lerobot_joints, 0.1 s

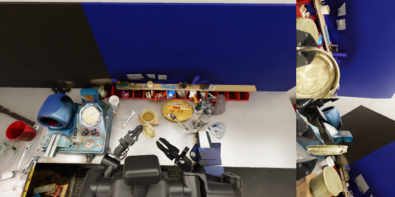R joints 0 -69 70 -112 -59 -48 11, 293 -108 242, 65 76 -1, 67 -57 -47, 34. L joints 23 19 -16 -116 7 -7 -18, 397 24 249, 76 -65 -1, -65 -76 -1, 5. Camera 61 -39 1402, 45 2 -89, 2 -100 -1
{"right_j1.pos": -0.2, "right_j2.pos": -68.5, "right_j3.pos": 70.3, "right_j4.pos": -112.1, "right_j5.pos": -58.7, "right_j6.pos": -48.1, "right_j7.pos": 10.5, "right_grip.pos": 33, "left_j1.pos": 23.1, "left_j2.pos": 18.8, "left_j3.pos": -16.1, "left_j4.pos": -115.6, "left_j5.pos": 7.5, "left_j6.pos": -7.4, "left_j7.pos": -18.3, "left_grip.pos": 5}

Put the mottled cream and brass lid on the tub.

{"right_j1.pos": -0.8, "right_j2.pos": -68.1, "right_j3.pos": 70.0, "right_j4.pos": -112.4, "right_j5.pos": -58.4, "right_j6.pos": -47.4, "right_j7.pos": 10.0, "right_grip.pos": 33, "left_j1.pos": 22.9, "left_j2.pos": 18.4, "left_j3.pos": -16.0, "left_j4.pos": -114.7, "left_j5.pos": 8.0, "left_j6.pos": -8.5, "left_j7.pos": -18.4, "left_grip.pos": 0}
